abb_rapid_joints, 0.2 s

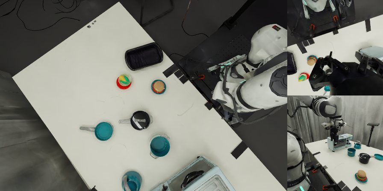R joints -2 -39 1 -157 11 118 11, 329 35 267, -1 15 -99, 30 95 14, 88. Camera 608 -155 869, -9 -11 -99, -78 62 0
MoveAbsJ [-1.6,-39.4,1.3,-157.2,10.9,117.6,11.5], vmax, fine, tool0;
g_MoveTo 88.3;

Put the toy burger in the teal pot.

MoveAbsJ [-7.2,-28.1,-3.0,-155.8,6.1,126.6,6.7], vmax, fine, tool0;
